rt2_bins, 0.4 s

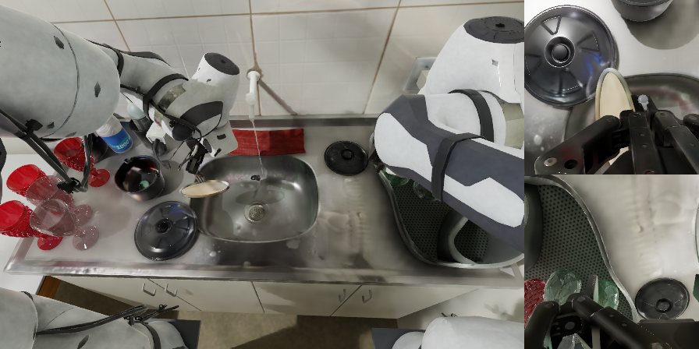R 352 -249 381, 9 -2 -100, 25 97 0, 88. L 431 247 286, -5 40 -91, 99 -9 -9, 7. Camera 2 -1 914, 55 8 -83, 4 -100 -7

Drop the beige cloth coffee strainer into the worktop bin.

0 128 128 128 128 128 128 0 135 164 155 117 124 136 255
